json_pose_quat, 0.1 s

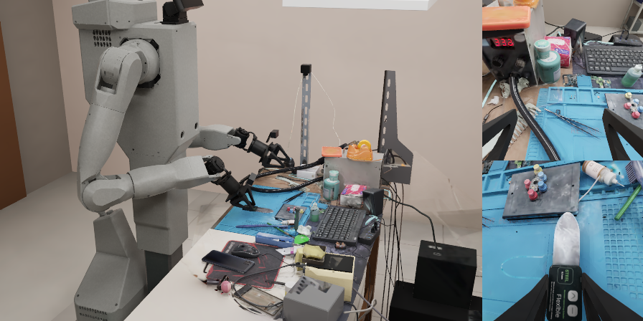R 376 20 41, 65 20 -73, 6 -98 -21, 35. L 439 250 146, 92 0 -39, 1 -100 2, 89. Camera 975 -1712 894, -33 88 -34, 94 35 0
{"right": {"position": [0.376, 0.020, 0.041], "rotation": [0.111, -0.930, 0.011, -0.351], "gripper": 0.035}, "left": {"position": [0.439, 0.250, 0.146], "rotation": [0.004, 0.834, 0.009, 0.552], "gripper": 0.089}}

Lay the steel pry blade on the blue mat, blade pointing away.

{"right": {"position": [0.365, 0.027, 0.029], "rotation": [0.116, -0.934, 0.006, -0.337], "gripper": 0.030}, "left": {"position": [0.438, 0.250, 0.144]}}
